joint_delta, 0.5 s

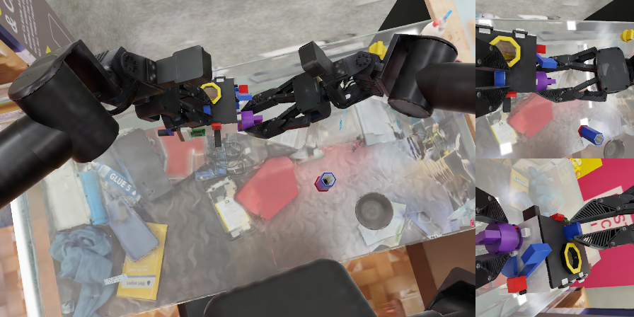R joints 74 -132 -35 -98 -84 -16 37, 417 -63 50, -1 88 -48, 96 -12 -24, 39. L joints -91 43 -84 -110 42 50 -55, 434 21 129, -7 -49 -87, -99 15 -1, 20. Camera 167 23 961, 20 -5 -98, -24 -97 0

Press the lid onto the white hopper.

R500500500500500500500515 L505506500492496496508515
